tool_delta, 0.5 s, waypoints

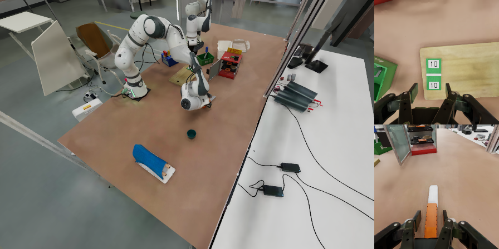R 154 863 844, 51 59 63, 77 1 -63, 48. L 35 774 1309, 1 100 -1, -63 0 -77, 60. Camera 891, -1 81 58, 100 2 0

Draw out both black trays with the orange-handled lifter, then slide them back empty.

R498500501500501499500 L503472460501498524499
